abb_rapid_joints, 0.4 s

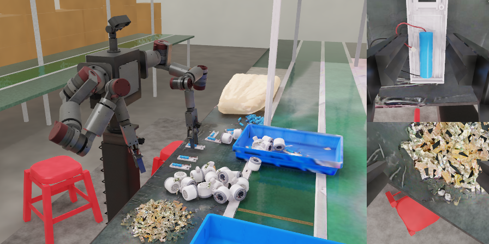R joints 137 -26 -88 -123 84 131 13, 319 -480 166, 32 -3 -95, 60 -77 23, 82. L joints 10 85 1 -86 -74 83 -96, 350 118 39, 11 -1 -99, -4 -100 1, 38. Camera 932 -1681 863, -32 88 -34, 94 34 0
T_ROB_R: MoveAbsJ [136.7,-25.8,-88.0,-123.0,83.6,130.7,12.7], vmax, fine, tool0;
T_ROB_R: g_MoveTo 81.9;
T_ROB_L: MoveAbsJ [9.8,85.4,1.4,-85.9,-73.6,83.0,-96.4], vmax, fine, tool0;
T_ROB_L: g_MoveTo 38.2;

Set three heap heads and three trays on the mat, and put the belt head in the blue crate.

T_ROB_L: MoveAbsJ [13.3,87.5,1.9,-83.1,-70.9,82.2,-98.1], vmax, fine, tool0;
T_ROB_L: g_MoveTo 52.8;
